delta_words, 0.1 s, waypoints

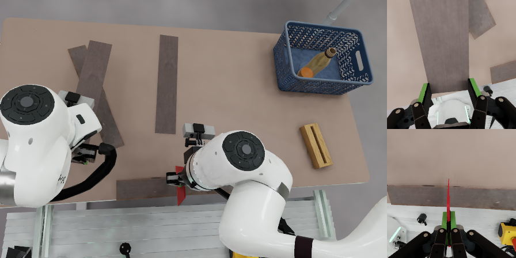R 129 765 112, -13 99 -1, 99 13 7, 4. L -156 753 162, 0 100 0, 99 0 -10, 64. Camera 857, 19 93 32, 98 -20 0

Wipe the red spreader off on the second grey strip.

R left 40 down 25 tipright 1 close 4 L near 1 tipaway 0 close 40
